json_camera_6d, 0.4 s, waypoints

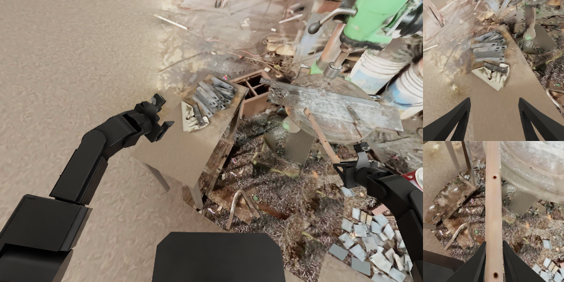R 443 86 652, -12 -21 97, 97 -22 7, 20. L -151 -79 610, 44 -33 84, 69 72 -8, 59. Base. Camera 749, -1 -51 -86
{"right": {"position": [0.443, 0.086, 0.652], "rotation": [-0.198, -0.953, -0.231, 0.973, -0.219, 0.069], "gripper": 0.020}, "left": {"position": [-0.151, -0.079, 0.610], "rotation": [0.579, -0.612, -0.539, 0.689, 0.720, -0.077], "gripper": 0.059}, "base": [0.000, 0.000, 0.000]}

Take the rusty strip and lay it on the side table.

{"right": {"position": [0.335, 0.052, 0.644], "rotation": [-0.537, -0.775, -0.332, 0.774, -0.610, 0.173], "gripper": 0.000}, "left": {"position": [-0.099, -0.078, 0.592], "rotation": [0.697, -0.342, -0.630, 0.325, 0.934, -0.148], "gripper": 0.060}, "base": [0.000, 0.000, 0.000]}
